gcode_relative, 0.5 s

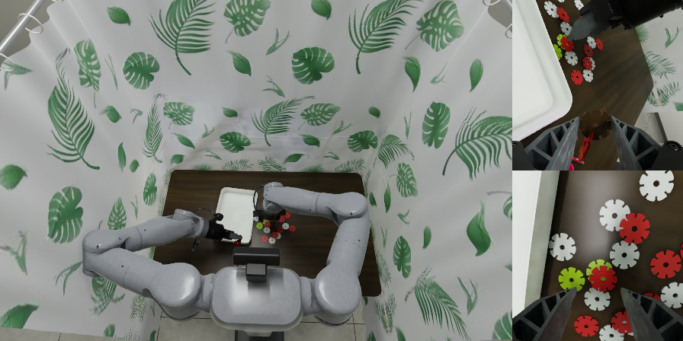R 385 -30 44, 0 8 -100, 12 -99 -8, 41. L 274 93 116, 0 -81 -59, -38 -55 74, 31. Camera -122 -12 1320, 52 3 -85, 3 -100 -1

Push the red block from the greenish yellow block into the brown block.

T1 G91 G1 X-0.1 Y0.5 Z-0.8 A-0.1 B0.1 C0.0 S40.5
T2 G91 G1 X0.0 Y0.0 Z0.0 A0.0 B0.0 C0.0 S24.2
